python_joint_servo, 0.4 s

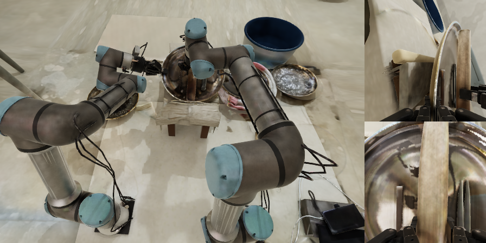R joints 105 -76 77 -110 -95 -166, 626 -28 352, 33 -1 -94, -1 -100 0, 44. L joints 81 -69 96 -152 -147 -199, 645 114 328, 18 -88 -44, -27 -48 84, 8. Camera -99 -19 1018, 55 3 -84, 7 -100 1
right.servo_j([1.825, -1.326, 1.349, -1.917, -1.657, -2.890])
right.gripper.move(0.044)
left.servo_j([1.417, -1.205, 1.676, -2.654, -2.567, -3.465])
left.gripper.move(0.008)

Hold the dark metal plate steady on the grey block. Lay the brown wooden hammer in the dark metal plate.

right.servo_j([1.825, -1.325, 1.349, -1.917, -1.657, -2.891])
right.gripper.move(0.070)
left.gripper.move(0.000)
